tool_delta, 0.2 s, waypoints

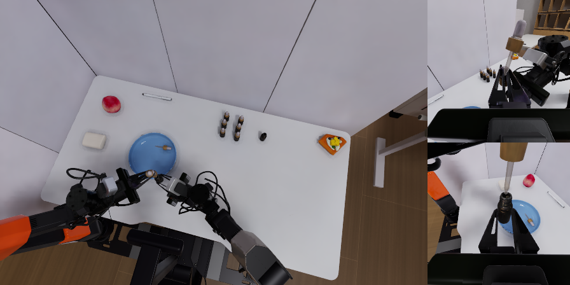R -174 815 135, -87 20 45, 46 -1 89, 22. L -181 717 137, 88 -6 47, 48 1 -88, 5. Camera 1021, 0 95 31, 100 0 0

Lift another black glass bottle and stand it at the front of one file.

R500500500500500500478 L497499500500499499495
